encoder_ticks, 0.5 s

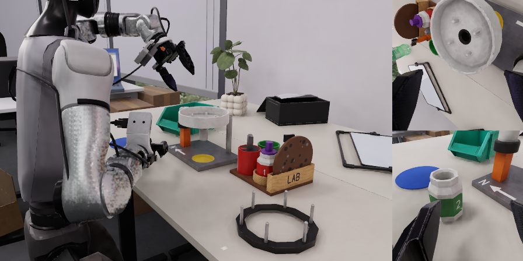R joints 2 -33 54 -26 11 -2 -4, 181 51 62, 61 79 -12, 79 -61 0, 63. L joints -109 84 -89 -6 -12 -38 -49, 287 81 210, 30 -57 -77, -21 75 -63, 75. Camera -116 -660 327, 49 82 -29, 86 -51 0
2068,1672,2663,1749,2168,2031,1999,63,804,3001,1030,1975,1908,1617,1495,75

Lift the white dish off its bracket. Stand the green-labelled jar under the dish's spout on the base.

2061,1720,2707,1879,2128,1912,2028,64,804,3001,1030,1975,1908,1617,1495,75
